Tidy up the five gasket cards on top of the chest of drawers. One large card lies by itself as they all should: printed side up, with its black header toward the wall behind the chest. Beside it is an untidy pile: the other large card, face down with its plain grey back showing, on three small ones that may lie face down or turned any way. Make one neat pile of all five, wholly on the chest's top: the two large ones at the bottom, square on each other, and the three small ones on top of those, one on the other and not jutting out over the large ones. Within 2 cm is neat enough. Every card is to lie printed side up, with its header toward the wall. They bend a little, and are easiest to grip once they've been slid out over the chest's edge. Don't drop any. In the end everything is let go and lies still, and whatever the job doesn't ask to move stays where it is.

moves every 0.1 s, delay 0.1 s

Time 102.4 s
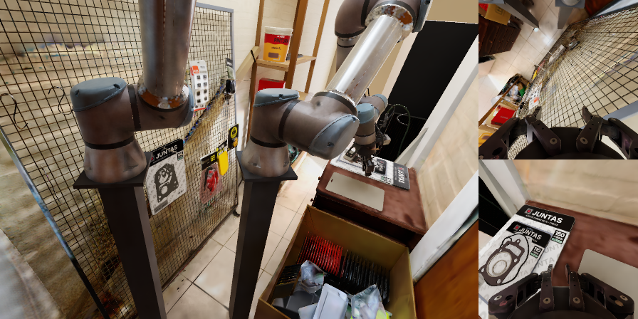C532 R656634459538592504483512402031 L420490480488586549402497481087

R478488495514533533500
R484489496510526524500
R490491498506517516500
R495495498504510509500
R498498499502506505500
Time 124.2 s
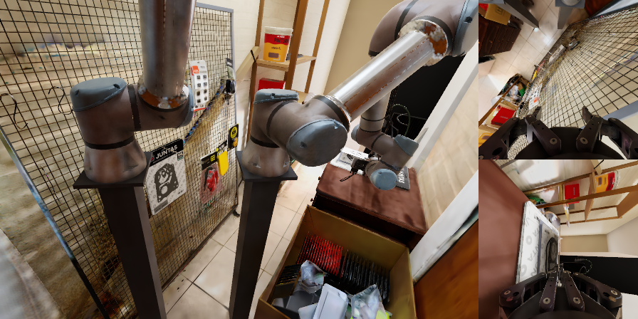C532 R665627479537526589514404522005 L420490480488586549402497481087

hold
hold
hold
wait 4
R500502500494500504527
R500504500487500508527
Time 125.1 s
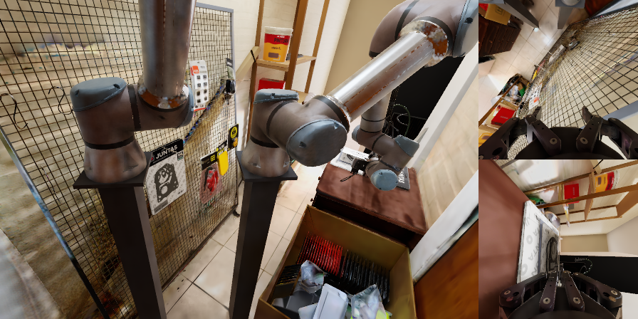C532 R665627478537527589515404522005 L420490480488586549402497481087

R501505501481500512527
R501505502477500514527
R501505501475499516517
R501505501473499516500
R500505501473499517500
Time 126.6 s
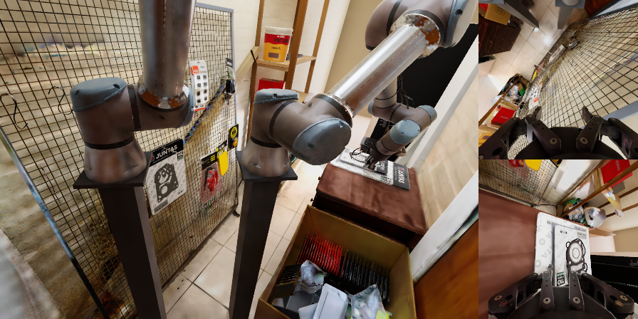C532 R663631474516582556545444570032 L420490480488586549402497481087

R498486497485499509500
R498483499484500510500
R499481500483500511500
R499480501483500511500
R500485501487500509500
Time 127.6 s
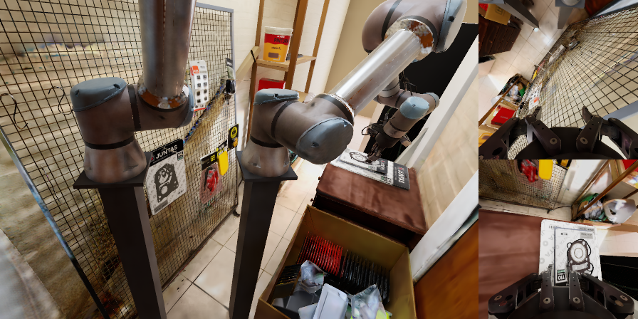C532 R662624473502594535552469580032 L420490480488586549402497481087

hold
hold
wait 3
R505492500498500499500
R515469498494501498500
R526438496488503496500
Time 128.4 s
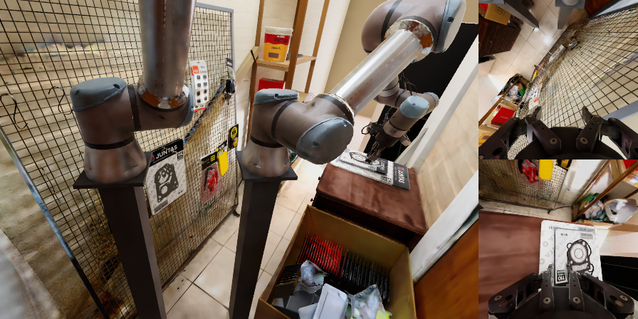C532 R662623473501594534552470580032 L420490480488586549402497481087

R535407492483504494500
R536391489481504493500
R529400488483504494500
R519426490488503495500
R511452493493502497500
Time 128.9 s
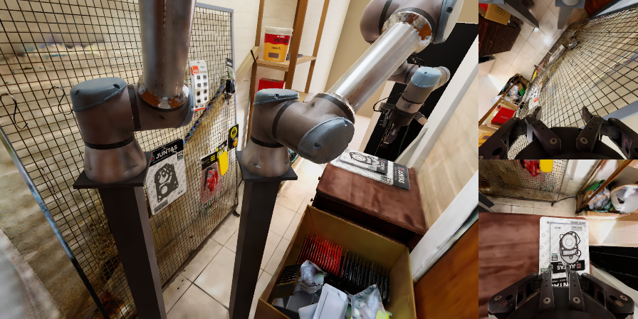C532 R671600471507598519553480582032 L420490480488586549402497481087

R506473496496501498500
R503486498
R502492499
R501495500
R501497500
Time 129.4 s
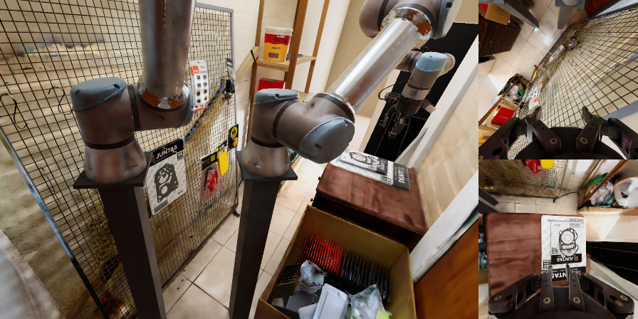C532 R673591470509599514554483583032 L420490480488586549402497481087

hold
hold
hold
hold
hold
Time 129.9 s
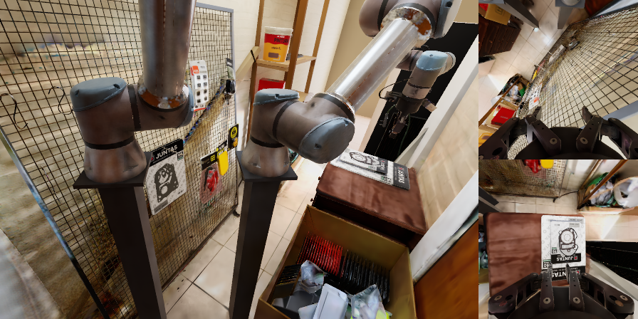C532 R673590470509599514554483583032 L420490480488586549402497481087

hold
hold
hold
hold
hold
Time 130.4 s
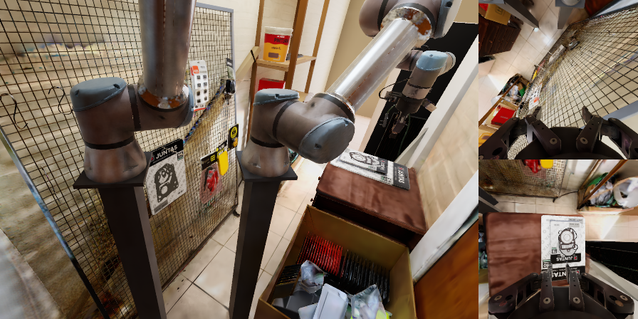C532 R674590470510599514554483582032 L420490480488586549402497481087

hold
hold
hold
hold
hold
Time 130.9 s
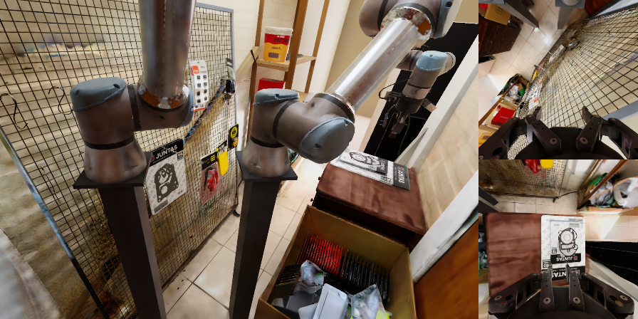C532 R673590470509599514554483583032 L420490480488586549402497481087

done
